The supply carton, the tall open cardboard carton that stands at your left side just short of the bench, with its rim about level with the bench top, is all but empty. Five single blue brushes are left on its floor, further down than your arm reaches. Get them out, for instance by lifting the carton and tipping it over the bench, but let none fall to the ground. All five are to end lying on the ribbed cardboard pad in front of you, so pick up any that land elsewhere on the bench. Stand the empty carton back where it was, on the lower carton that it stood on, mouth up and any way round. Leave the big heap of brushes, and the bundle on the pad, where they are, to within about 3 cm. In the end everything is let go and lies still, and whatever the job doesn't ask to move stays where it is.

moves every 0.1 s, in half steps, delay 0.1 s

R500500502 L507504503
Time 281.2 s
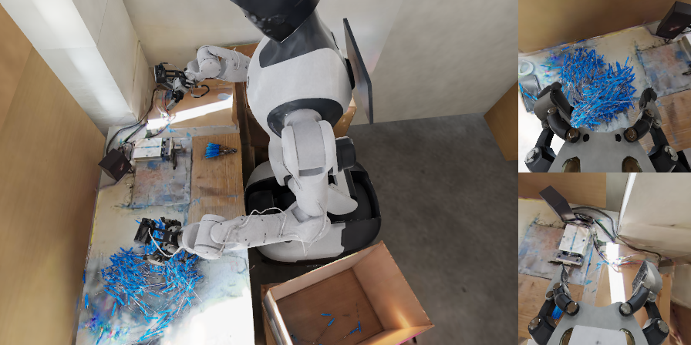C561 R403748469422559480476500597121e523743498 L420745322419558513516500599120e540736338

R501500506 L515508505498498500500
R501500516496500499500 L542524514496494497500
R499500524 L565536525494492497500
R499500538494504499500 L596554533493490495500
R500502543492504498500 L616562534493490493500
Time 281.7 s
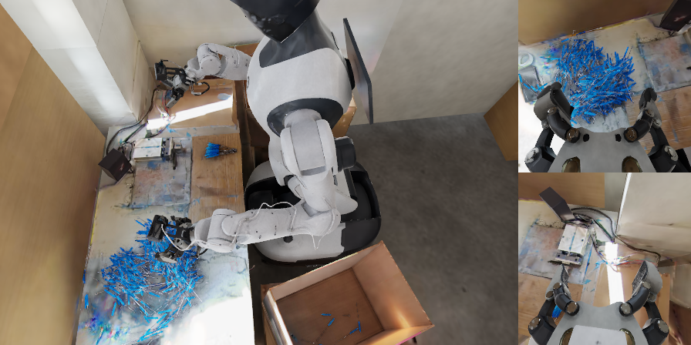C561 R403748472422558478476503597121e524743499 L429750325419559507512504599120e550735344

R501502549492504498500 L630568531496490489500
R500502551494502499500 L638568524498492489500
R500502551494502499500 L642566513500494488500
R500502551492504498500 L646566502503492484500
R500502551492504498500 L649556490505492483491
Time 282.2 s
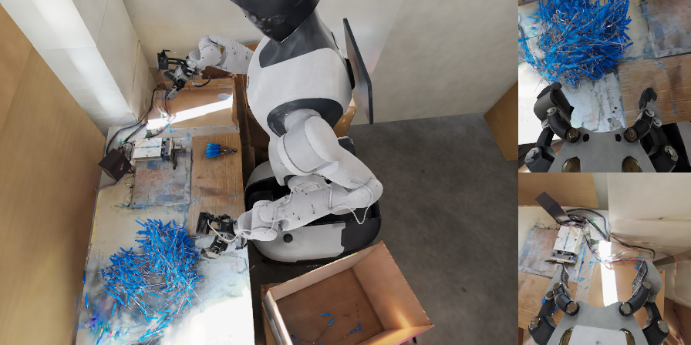C561 R403748483422557475477510597121e525742502 L460765331423564500505506600120e580721361

R500502551492504498500 L650548482507494483491
R500502551492504498500 L650536470510494481485
R500502551492504498500 L651530464510492478490
R500504551492502498500 L651520458511490476485
R500504551492502498500 L651514458513488474490
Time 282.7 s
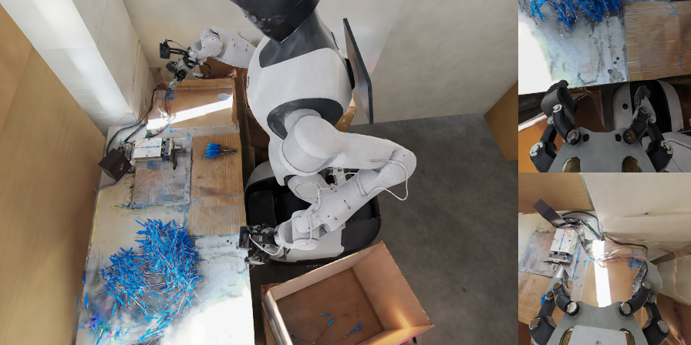C561 R403748494422556473479518596121e526741504 L496773326433574503500497600103e595699369

R502502551492504498500 L649508455512484472485
R501500549492504498500 L649506455512480470490
R501502549494504499500 L644508460510478469485
R499500549494504499500 L642510462508476469490
R500500545492502498500 L625512473507476473485
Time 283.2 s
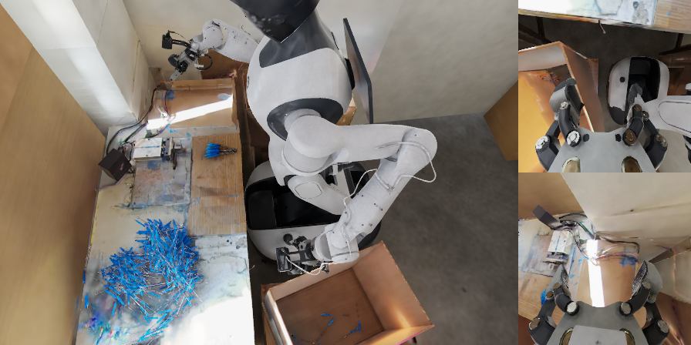C561 R403748506422555470482525595121e525740507 L531775316452588503482487598081e601683371

R498498540494502499500 L614514477505478476489e497488526
R500500533496502499500 L588512486501482482485e494504531
R499498524 L565510490500484488490
R501500516498502500500 L538506495500490492494
R500498510 L525504497501494494500
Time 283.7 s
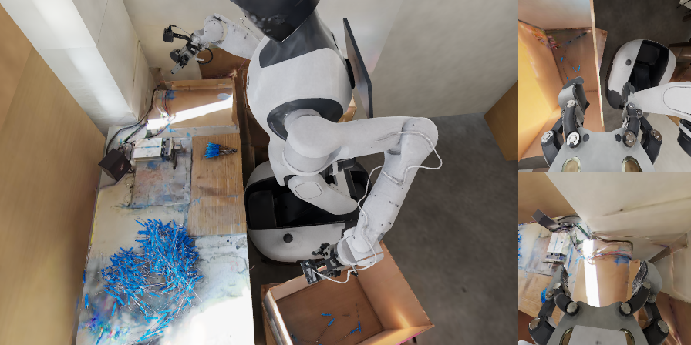C561 R403748513422554469483529594121e524739510 L553778313467594499465489593061e601679375

L511500498
L506500499e496508509
Le496510511
hold
hold
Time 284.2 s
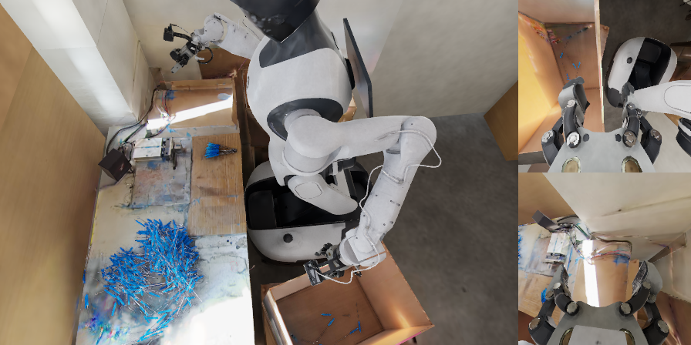C561 R403748514422554469483529594121e524739510 L555778312468595499464489592061e600680376

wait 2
L502506498
L504514501
L507532503
L509546506
L511556508500498502500
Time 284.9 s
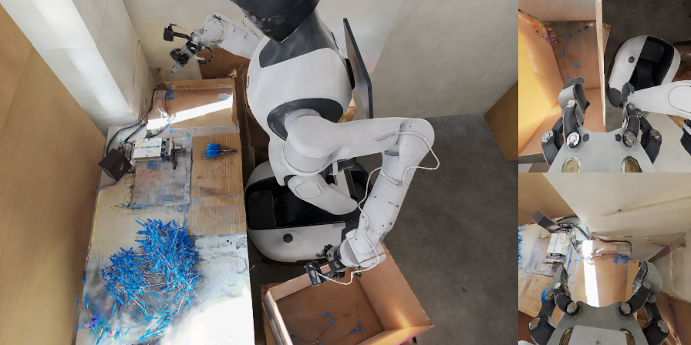C561 R403748514422554469483529594121e524739510 L557782312469595498464490593061e600682376

L511560508
L511560508502498502489e499520484
L511558506502498500489e503512476
L513550507500498498483
L509542508500498500488
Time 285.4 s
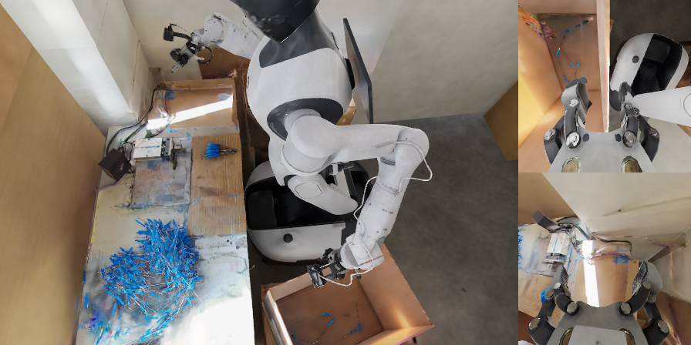C561 R403748514422554469483529594121e524739510 L560796313469595497463490592049e599688374

L503526505502500502483
L502514502502500500488e505494483
L500506500500500500463e507488483
L501502504500500500468
L502500502500500500481
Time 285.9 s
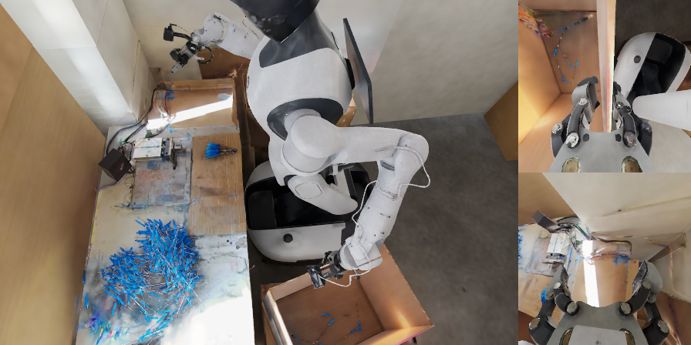C561 R403748514422554469483529594121e524739510 L560801314468595497463490592014e599689372

L502500502500500500491
L502500502500500500491
L502500502500500500491
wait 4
L503496494
L504492489
L512476468
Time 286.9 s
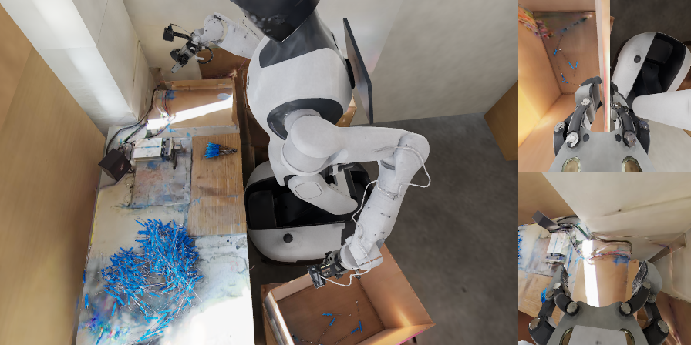C561 R403748514422554469483529594121e524739510 L561801314468595497463490592009e599689371

L522462449502498500492
L533448425
L539440412500498498492
L547430415499482506493
L547426425497468514493
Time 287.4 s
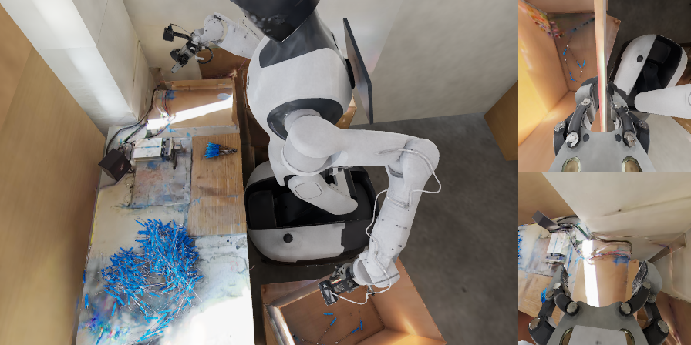C561 R403748514422554469483529594121e524739510 L567789300466594499459487590008e601684363

L554426433499460516492
L555424435499460516492
L551424436501460518492e502484498
L549424438503460519492e501490496
L542426439504460521492
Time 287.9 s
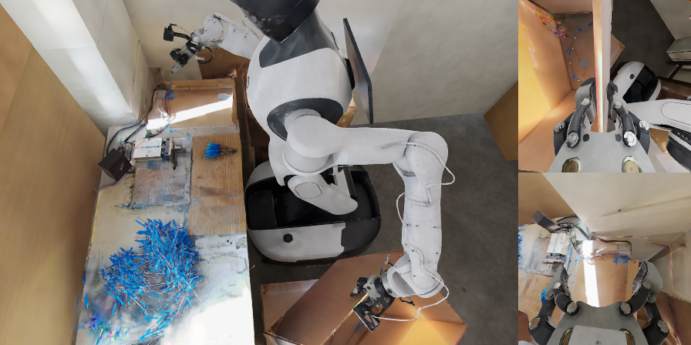C561 R403748514422554469483529594121e524739510 L578772285454588487434476571009e602677361

L538428440506462523492
L537434446507462528492e500500480
L536440450508462530492e499518485
L529442453504464533492
L527438454501466535493
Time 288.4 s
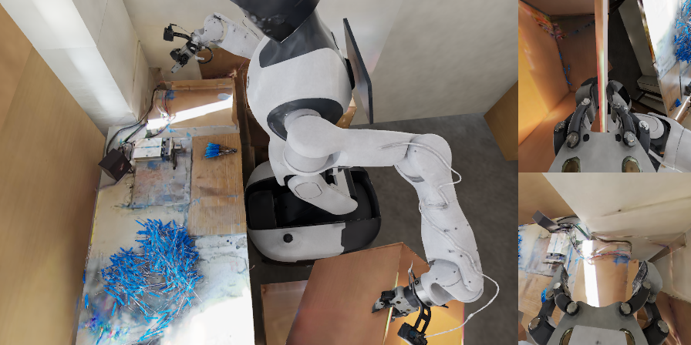C561 R403748514422554469483529594121e524739510 L587756274440576475423452542008e603676357

L526428462499468538493
L529424467497468538493e498528510
L528414471497470536493e499526516
L524402468494470540493
L522394470492474539493
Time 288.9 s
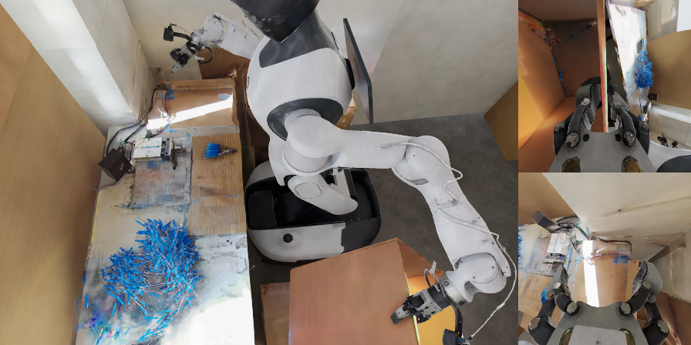C561 R403748514422554469483529594121e524739510 L593738267428554457434428520008e602678357

L523392474491476537492
L522388480491478537492
L520384481491480537492e504476513
L513382484489484537492e502472511
L509388487491488535492
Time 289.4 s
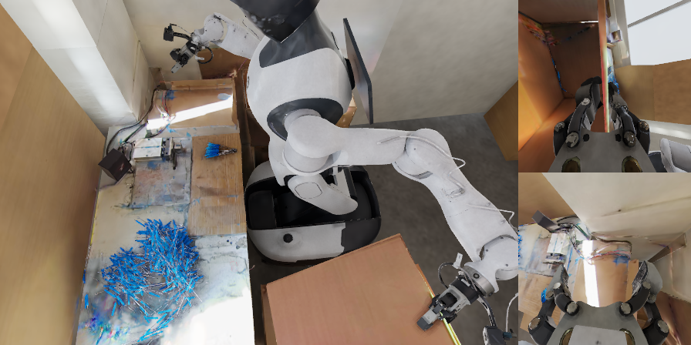C561 R403748514422554469483529594121e524739510 L597712262424526441459410514008e603676361

L495398493492494533492
L487400493490496531492
L484420497491500525491
L484434499490502519491
L486458497494502511491e502482502
